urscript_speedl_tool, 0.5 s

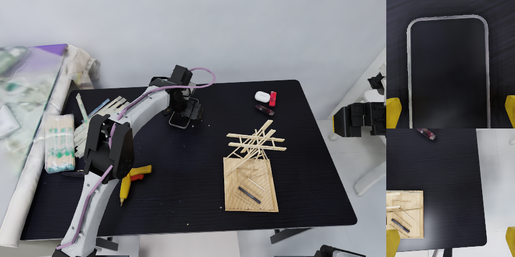R 355 403 265, 0 88 47, 100 2 -3, 94. L -59 687 540, 15 90 41, 93 1 -36, 94. Camera 712, -3 83 55, 100 3 0

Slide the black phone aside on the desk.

speedl(in_tool([0.000, 0.000, 0.000, 0.00, 0.00, 0.00]), a=5) # right
rq_move(0) # right
speedl(in_tool([-0.008, 0.000, 0.020, 0.00, 0.00, 0.00]), a=5) # left
rq_move(0) # left
